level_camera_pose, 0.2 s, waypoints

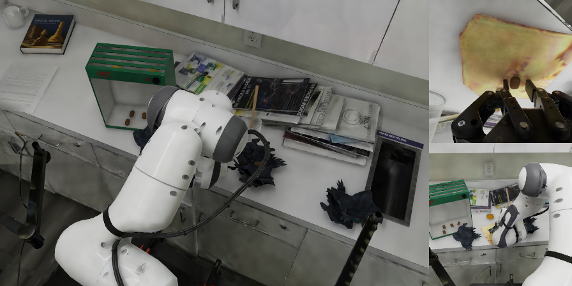R -51 1205 853, -6 87 50, -99 -1 -11, 35. Camera 1227, 0 80 60, 100 0 0
R487801463494587550401499489035

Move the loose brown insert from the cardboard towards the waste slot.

R488801463495587550401500489032
